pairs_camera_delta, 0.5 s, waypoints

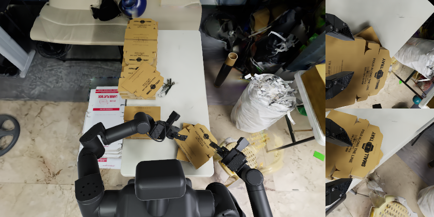R 325 246 1116, -14 -5 99, 71 70 14, 71. L 125 159 1156, 64 19 74, 56 53 -63, 71. Camera 1241, 1 -39 -92

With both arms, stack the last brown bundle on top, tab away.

R: position x=-11 y=+16 z=-6 rotation rx=-0.8 ry=+3.1 rz=+9.3 grip=-1 | L: position x=+12 y=-24 z=+6 rotation rx=+2.5 ry=+2.0 rz=+4.3 grip=-1
